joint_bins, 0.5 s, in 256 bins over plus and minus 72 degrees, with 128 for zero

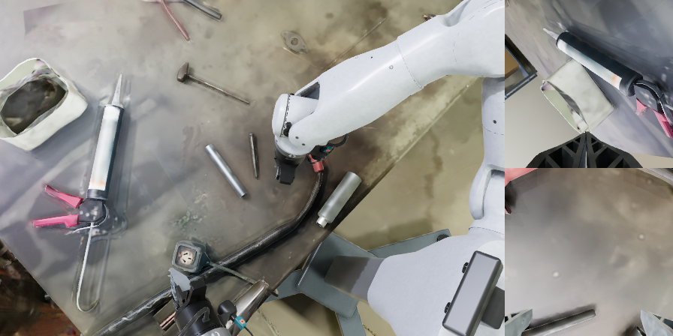R joints 44 -61 -58 -109 -16 -42 23, 370 -114 119, -1 15 -99, -33 93 14, 55. L joints -53 3 53 -132 31 -4 -34, 453 203 251, 79 -37 -50, -12 69 -71, 0. Camera 340 89 1055, 9 -17 -98, -87 -49 0

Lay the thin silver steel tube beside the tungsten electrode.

108 98 126 186 199 142 174 172 128 128 128 128 128 128 128 0
